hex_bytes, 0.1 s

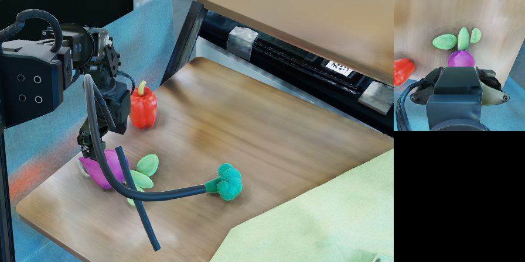R -123 568 592, 1 100 0, -40 0 -92, 53. Camera 646, 0 68 73, 100 0 0

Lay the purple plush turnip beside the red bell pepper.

800800800800800800000
